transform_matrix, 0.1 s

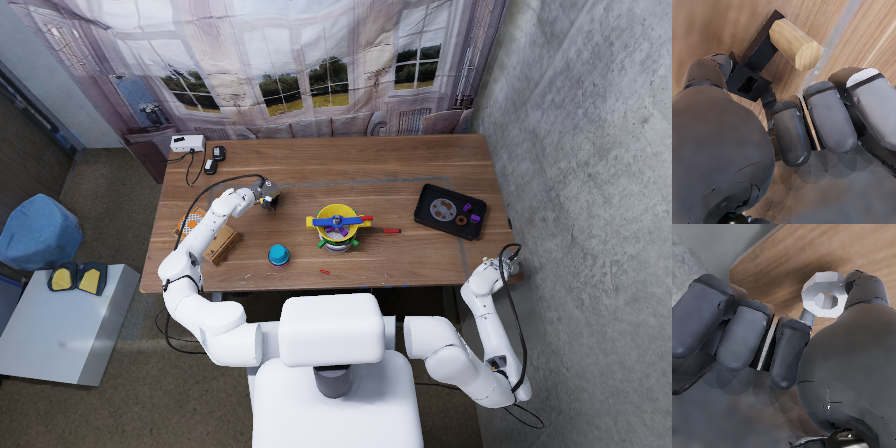R 332 -606 45, 0 0 -100, -29 96 0, 39, tips -53 -144 231, -52 -196 233, -17 -148 130, 6 -146 128, 25 -145 122. L 639 229 41, 10 29 -95, 94 -35 -1, 32, tips -79 145 219, -81 188 220, -37 148 124, -17 150 123, 3 155 118. Camera -130 -5 1335, 46 -2 -89, -5 -100 -1
right matrix: -0.956 -0.294 -0.003 0.332 -0.294 0.956 0.004 -0.606 0.001 0.005 -1.000 0.045; gripper: 0.039; thumb: -0.053 -0.144 0.231; index: -0.052 -0.196 0.233; middle: -0.017 -0.148 0.130; ring: 0.006 -0.146 0.128; little: 0.025 -0.145 0.122
left matrix: 0.336 0.936 0.103 0.639 0.890 -0.352 0.291 0.229 0.308 -0.006 -0.951 0.041; gripper: 0.032; thumb: -0.079 0.145 0.219; index: -0.081 0.188 0.220; middle: -0.037 0.148 0.124; ring: -0.017 0.150 0.123; little: 0.003 0.155 0.118

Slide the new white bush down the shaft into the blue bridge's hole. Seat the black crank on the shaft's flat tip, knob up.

right matrix: -0.956 -0.294 0.001 0.333 -0.294 0.956 -0.002 -0.608 0.000 -0.002 -1.000 0.048; gripper: 0.000
left matrix: 0.331 0.937 0.107 0.640 0.892 -0.348 0.288 0.230 0.307 0.000 -0.952 0.044; gripper: 0.000; index: -0.080 0.188 0.219
